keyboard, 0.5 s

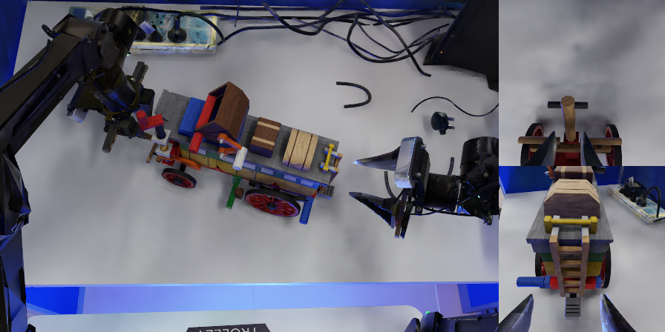R 221 718 278, -91 30 28, 29 0 96, 56. L -142 786 390, 24 97 -9, 29 1 96, 22. Camera 856, 5 92 38, 100 -6 0

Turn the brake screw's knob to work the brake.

L> a3 r10 w1 x1
